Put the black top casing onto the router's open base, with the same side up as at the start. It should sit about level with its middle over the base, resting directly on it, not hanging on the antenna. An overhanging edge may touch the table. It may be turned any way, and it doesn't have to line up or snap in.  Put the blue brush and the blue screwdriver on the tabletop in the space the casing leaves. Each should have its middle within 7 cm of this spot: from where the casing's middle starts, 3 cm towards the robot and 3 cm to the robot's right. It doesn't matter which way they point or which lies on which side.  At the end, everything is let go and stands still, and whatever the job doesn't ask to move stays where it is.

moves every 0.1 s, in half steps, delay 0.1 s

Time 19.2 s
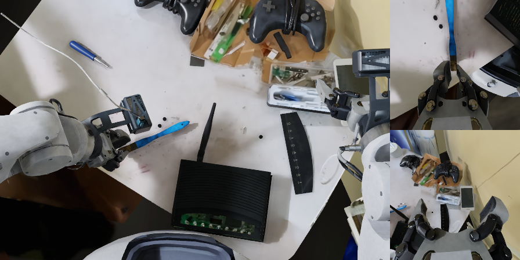C576 R568694319498555583600499503127e567692195 L465742296541590510540492409012e386639256

L497518492
L500512494498502500518
L500508494498502500518
L500500494498500500514
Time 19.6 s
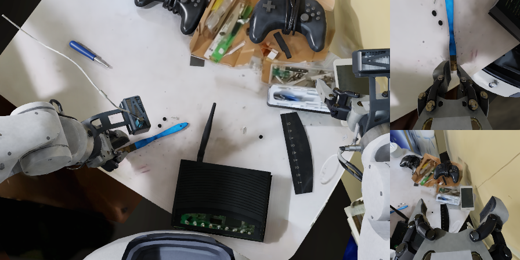C576 R568694319498555583600499503127e567692195 L465744296541591509539491408025e386639256

L502492494
L491462517500506504500
L481432542502512506500
L482438554504512506507
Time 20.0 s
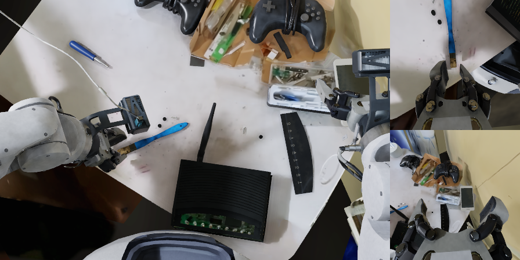C576 R568694319498555583600499503127e567692195 L463738298539592506535491407027e385637256

L486464545504510506507
L488484531502508506505
L492488525502506504500
L493490519
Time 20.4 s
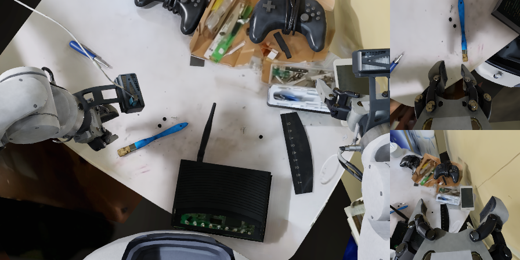C576 R568694319498555583600499503127e567692195 L460732305536593506530495405034e385633258

L493492517502504502500
L493492515
L495492512500504502500
L495494512500504504500
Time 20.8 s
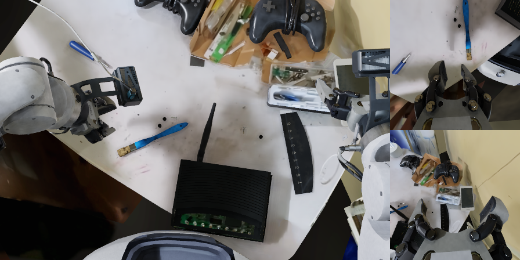C576 R568694319498555583600499503127e567692195 L459731308536593506529496404034e386633259

L497494512
L499496508
hold
hold
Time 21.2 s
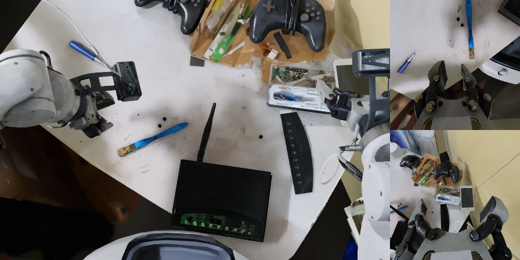C576 R568694319498555583600499503127e567692195 L458730310534594506528496404034e386632260

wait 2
L491504519503514508500
L481506540505526516500
L476506554508528519500
L474508554508528519500
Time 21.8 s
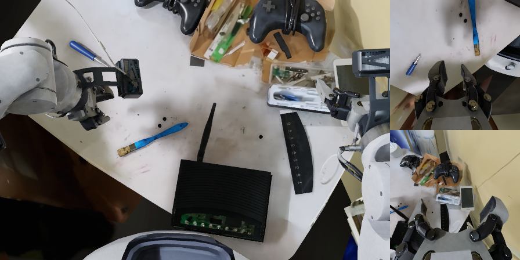C576 R568694319498555583600499503127e567692195 L456730316527596505513501401034e390632264

L474508552508528519500
L476508552508528519500
L476508552506528520500
L476508552506530520500
